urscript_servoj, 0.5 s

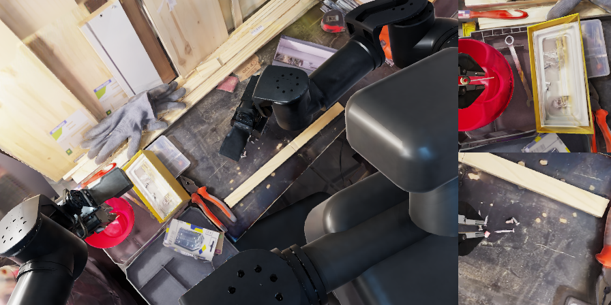R joints -63 -12 103 -105 11 59 67, 314 55 59, -2 3 -100, 79 61 0, 9. L joints -78 101 -110 -120 9 23 -52, 267 453 109, 4 -15 -99, -99 -16 -1, 10. Camera 63 232 956, 24 -12 -96, -44 -90 0
servoj([-1.1032, -0.2092, 1.8002, -1.8395, 0.1940, 1.0315, 1.1648]) # right
rq_move(233) # right
servoj([-1.3579, 1.7646, -1.9280, -2.1011, 0.1544, 0.3987, -0.9064]) # left
rq_move(230) # left

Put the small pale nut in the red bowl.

servoj([-1.0942, -0.1508, 1.8385, -1.7704, 0.2047, 0.9714, 1.1493]) # right
rq_move(235) # right
servoj([-1.2962, 1.6395, -2.0345, -1.9418, 0.1969, 0.3382, -0.7388]) # left
rq_move(255) # left
